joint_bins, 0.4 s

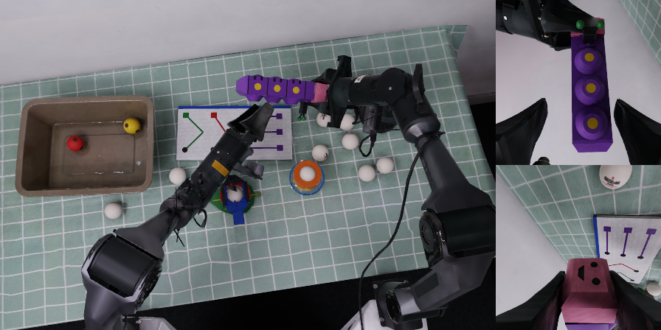R joints 2 108 -83 36 50 84, 451 -188 161, 37 47 -80, -92 27 -27, 39. L joints -36 120 -58 11 -62 107, 418 -61 190, 69 -72 7, 34 24 -91, 72. Camera 123 6 1002, 22 -3 -97, -14 -99 0

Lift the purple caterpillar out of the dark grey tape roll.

128 129 128 129 128 128 73 128 129 127 128 128 128 185
